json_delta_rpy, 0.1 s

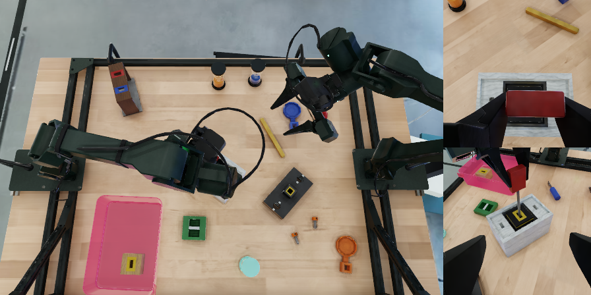R 56 -143 272, -30 77 -56, 93 36 -1, 65. L -18 20 204, 42 -30 -86, -61 -79 -2, 34. Camera -226 -8 932, 31 0 -95, 0 -100 -1

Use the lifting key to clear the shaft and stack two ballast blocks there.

{"left": {"position": {"x": 0.1, "y": 0.3, "z": -1.8}, "grip": 0.00}}
